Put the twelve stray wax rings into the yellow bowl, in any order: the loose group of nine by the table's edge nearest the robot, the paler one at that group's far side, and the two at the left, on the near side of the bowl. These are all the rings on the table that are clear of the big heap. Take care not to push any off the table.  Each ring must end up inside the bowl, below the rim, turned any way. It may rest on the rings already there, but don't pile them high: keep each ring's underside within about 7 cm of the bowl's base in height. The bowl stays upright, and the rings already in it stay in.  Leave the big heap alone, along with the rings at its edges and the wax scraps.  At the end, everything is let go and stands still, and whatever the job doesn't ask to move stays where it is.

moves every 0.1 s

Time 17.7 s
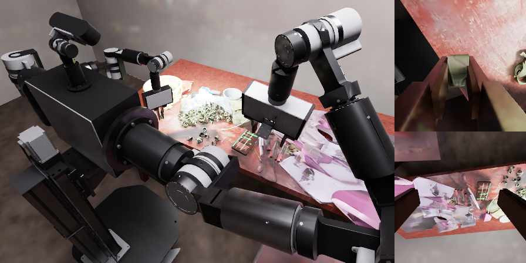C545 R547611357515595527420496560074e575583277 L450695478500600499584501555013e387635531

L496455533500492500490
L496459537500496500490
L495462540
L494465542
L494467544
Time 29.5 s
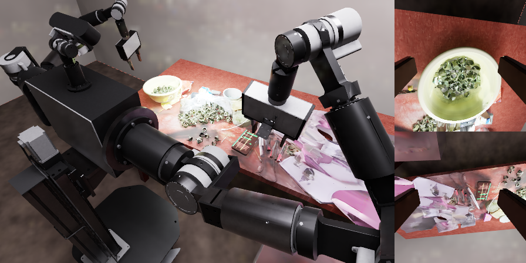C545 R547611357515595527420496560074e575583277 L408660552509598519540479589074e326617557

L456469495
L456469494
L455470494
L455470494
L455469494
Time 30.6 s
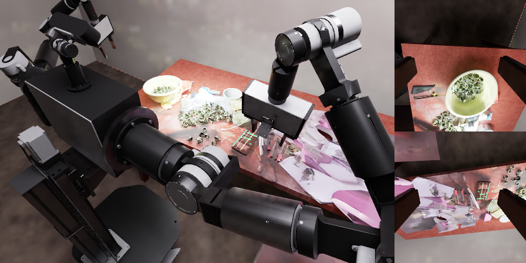C545 R547611359514595527421494561074e575581280 L379641548509598519539479590074e304610556

R497499534497509507500e501473525
R496503550496513509500e503464539
R495511563495517511500e504461554
R494522575493519512500e506462569
R491536585492520512500e506468586
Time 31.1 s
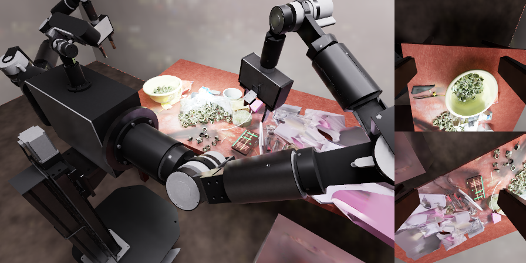C545 R544617393501599517446486583074e576564307 L379641548509598519539479590074e304610556

R486551589491521511500e506479597
R480566589491521510500e504493605
R474577582491520509500e501509604
R467585573491518509500e497522602
R462587561492516508500e493532593
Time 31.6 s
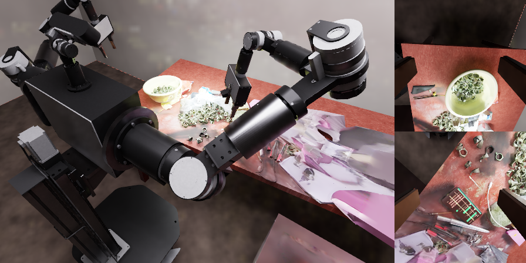C545 R530655438486599505484493598074e577565359 L379641548509598519539479590074e304610556

R460581548493514506500e490536580
R463568533494511505500e489535562
R469551521496507505500e490529544
R480531511497504503500e493518525
R493511503e497507510
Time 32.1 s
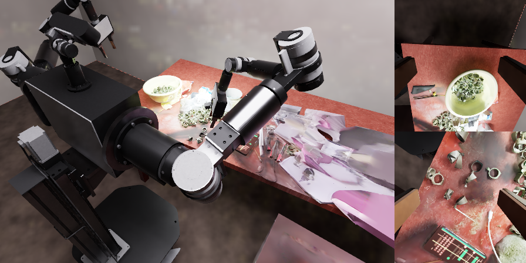C545 R515682452479598500500500600074e572579386 L379641548509598519539479590074e304610556

hold
hold
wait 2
R498504499499503500500e497498502
R492513497496510499500e488492510
R489523494492518498500e475484518
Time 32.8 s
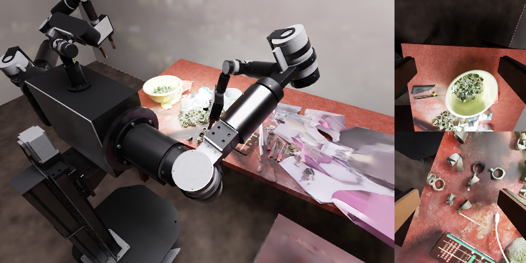C545 R512687451479598498512505599074e568577389 L379641548509598519539479590074e304610556

R492529493491525496500e465479523
R501532495492531493500e457476525
R511531499493535491500e450475525
R522524504496535488500e449478523
R530516509500532487500e454481517
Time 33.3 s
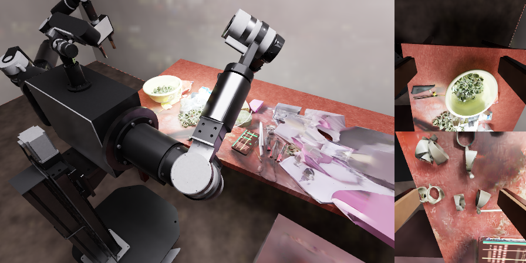C545 R517702452492600497570508571074e545566401 L379641548509598519539479590074e304610556

R529509510502525490500e462486512
R519503507502514494500e477492506
R508500503501505497500e490496502
hold
hold
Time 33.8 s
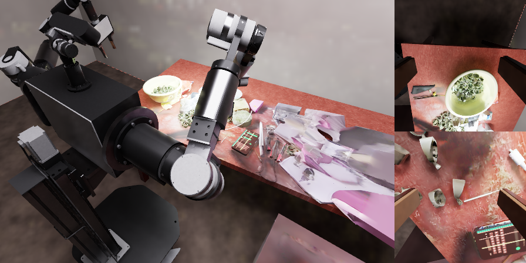C545 R524703454500600500582500557074e535562404 L379641548509598519539479590074e304610556

hold
hold
R500503500500502500460
R499506499500505500460
R499508499500505500477
R500508499500505500490e513509500
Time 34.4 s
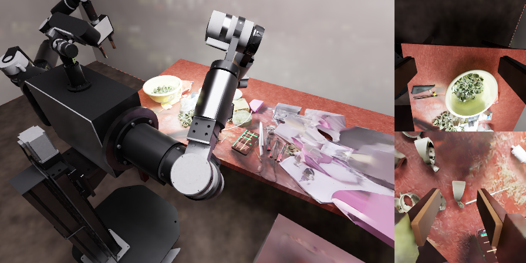C545 R524706454500600500586500551033e535563405 L379641548509598519539479590074e304610556

R500504499500503500495e514507498
hold
hold
hold
R500505500
R500510500
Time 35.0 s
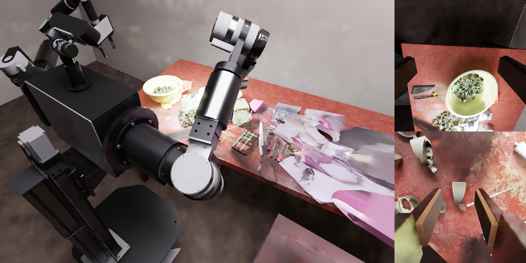C545 R524708454500600500587500550030e539566406 L379641548509598519539479590074e304610556

R500512500
R500512500e516515502
R500511499e518515501
R499512500
R499509500
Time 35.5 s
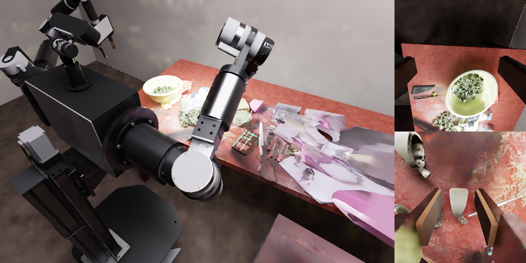C545 R523714454500600500587500550030e543571407 L379641548509598519539479590074e304610556

R500506500
R500503500500500500470
R500501500500500500470
R500500500500500500487
R500500500500500500487
R500500500500500500487
R500484500
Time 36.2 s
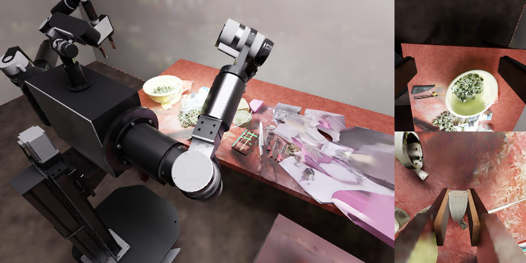C545 R523714454500600500587500550014e544571406 L379641548509598519539479590074e304610556

R500468500
R494456508507500504490e515475470
R487450516515499508490e526474460
R482451521516498510490
R478454525516498510490
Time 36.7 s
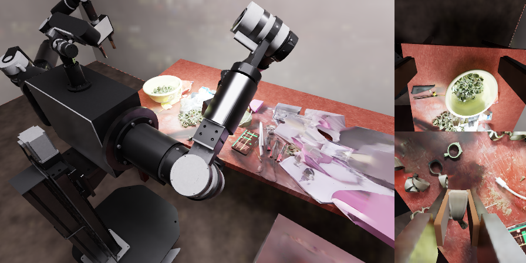C545 R517690461488597520585500552014e552560392 L379641548509598519539479590074e304610556

R475458528516499510490
R473461530516499510490
R470464532516498510490
R469466533516498510490
R469468533515499510490
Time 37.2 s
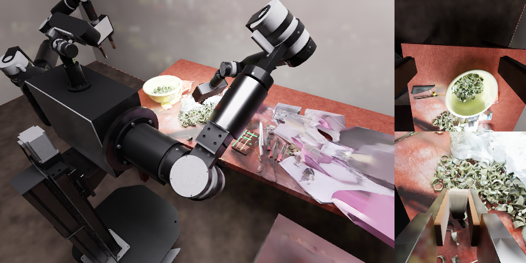C545 R501670479469582547584500554014e559560384 L379641548509598519539479590074e304610556

R469468533515498510490
R483483517508499505490
R496497503
hold
hold
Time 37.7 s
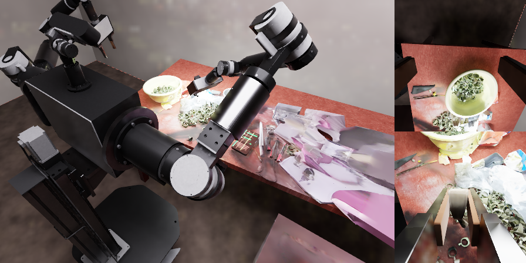C545 R495664485463575555583500555014e560563386 L379641548509598519539479590074e304610556

hold
R498501505e499503504
R492505519501499499490e494510517
R483511537502497498490e487520532
R472517551503497499490e480530545
R461521559504497500490e473540551
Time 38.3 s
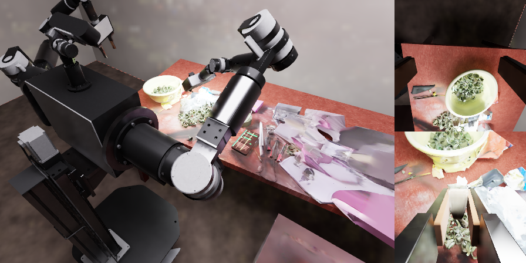C545 R486669504463573557582496558014e553573400 L379641548509598519539479590074e304610556

R450525562503497500490e466548554
R442526561503498501490e459554552
R438527556503499503490e455556546
R438526548502501504490e453555538
R443523538501502505490e455549529
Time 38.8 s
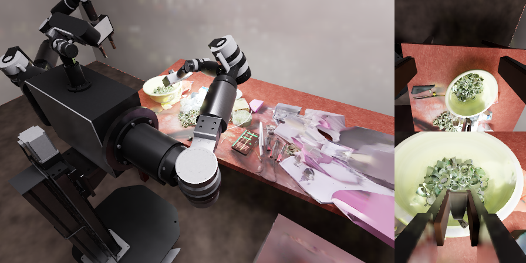C545 R456682534460569560581497558014e532599423 L379641548509598519539479590074e304610556

R450520528501502505490e459541521
R464516517500502503490e470530513
R479509510e481518507
R491503504e493507502
hold
